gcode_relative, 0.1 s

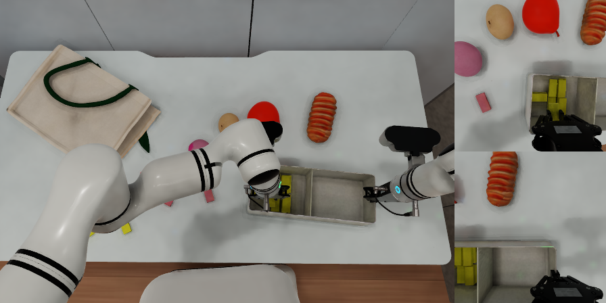R 267 -343 64, 0 0 -100, -12 -99 0, 2. L 274 -99 73, -2 -18 -98, -4 -98 18, 19. Camera 149 -6 841, 30 1 -96, -1 -100 -1

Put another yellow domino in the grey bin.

T1 G91 G1 X0.0 Y0.0 Z0.0 A0.0 B0.0 C0.0 S0.0
T2 G91 G1 X-0.4 Y-1.2 Z-1.8 A0.1 B0.2 C-0.5 S0.0
